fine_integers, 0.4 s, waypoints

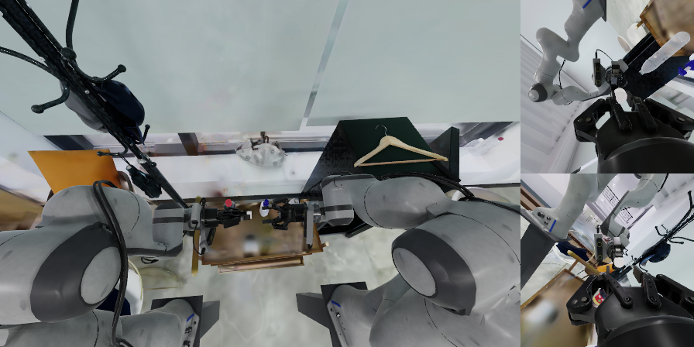R 336 -14 1011, -1 100 0, 71 1 70, 56. L 338 54 1010, 0 -100 1, 71 0 -71, 30. Camera 98 48 1737, 51 -7 -86, -7 -100 4
33625,-1386,101098,-7258,-17609,-17471,5584,33807,5446,101011,7226,17546,-17602,2967

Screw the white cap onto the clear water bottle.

33718,2045,101018,-7292,-17620,-17522,5588,33817,5444,101018,7228,17544,-17600,3
